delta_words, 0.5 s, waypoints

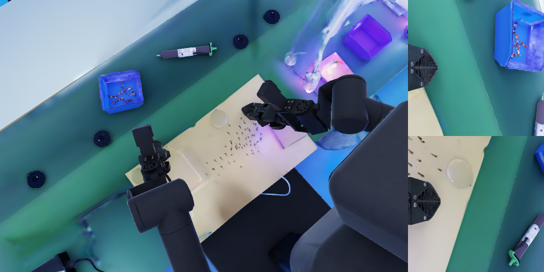R 136 919 309, -55 78 31, 50 0 87, 0. L -153 931 197, -15 81 56, 96 0 26, 0. Camera 959, 0 97 24, 100 0 0

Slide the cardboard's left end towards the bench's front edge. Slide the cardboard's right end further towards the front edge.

R left 67 down 19 away 69 tipnear 2 tipright 3 L left 6 down 17 away 2 ccw 1
